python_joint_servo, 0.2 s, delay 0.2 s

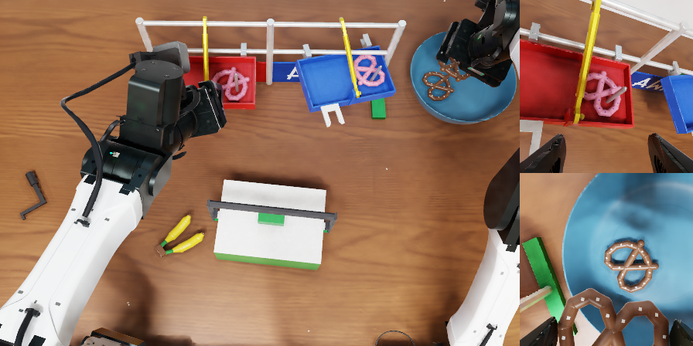R joints -7 129 119 -61 -8 16, 510 -307 127, 32 9 -94, -37 -90 -21, 66. L joints -17 80 59 -19 3 -29, 397 125 217, 74 -26 -62, 0 -92 39, 51. Camera 28 32 901, 33 1 -94, 1 -100 -1
right.servo_j([-0.125, 2.246, 2.068, -1.071, -0.137, 0.280])
right.gripper.move(0.066)
left.servo_j([-0.296, 1.394, 1.033, -0.324, 0.050, -0.508])
left.gripper.move(0.051)

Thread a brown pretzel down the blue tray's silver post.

right.servo_j([-0.115, 2.155, 2.107, -1.132, -0.107, 0.490])
right.gripper.move(0.063)
left.servo_j([-0.487, 1.593, 1.243, -0.462, -0.233, -0.683])
